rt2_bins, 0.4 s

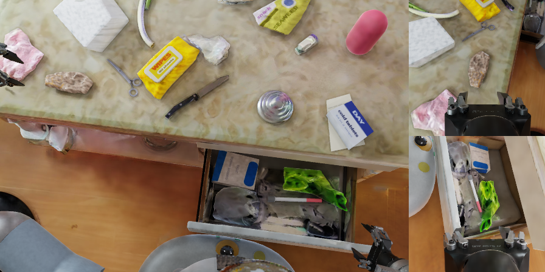R 212 -352 340, 45 23 -86, 89 -18 41, 74. L 502 595 512, 10 -36 -93, -96 -28 0, 63. Camera 114 61 1529, 27 3 -96, 13 -99 0

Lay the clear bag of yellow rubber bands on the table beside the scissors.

0 128 128 128 128 128 128 70 128 128 127 128 128 128 98
